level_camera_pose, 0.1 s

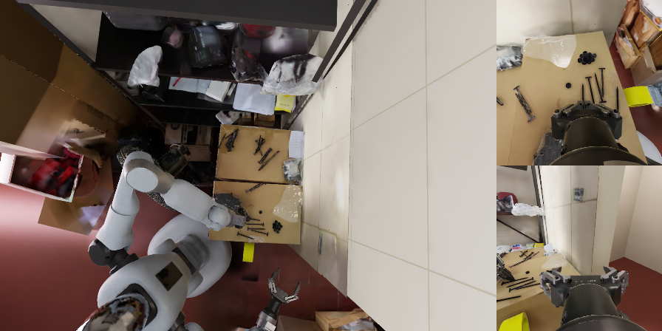R 184 1236 -327, 52 29 81, 84 0 -54, 102. L 9 1355 -103, 46 88 -9, -18 -1 -98, 3. Camera 1415, 0 99 12, 100 0 0
R546809168552529581584500446102 L502839224546588491482499402003

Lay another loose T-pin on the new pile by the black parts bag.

L502833224546589491482499402000
